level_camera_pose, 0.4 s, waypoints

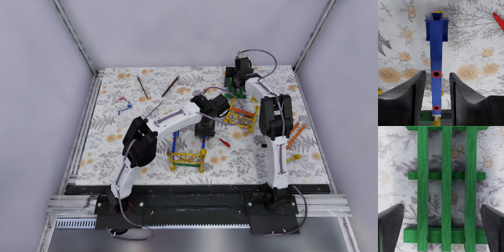R 231 890 781, 4 68 74, 100 2 -7, 84. L 52 858 452, 3 96 26, 100 -1 -9, 27. Camera 949, -2 86 51, 100 2 0
R558723445504568574600502493084 L513714363503596526600499491027

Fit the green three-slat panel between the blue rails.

R559731445505571570600500493085 L513714363503596526600499491028
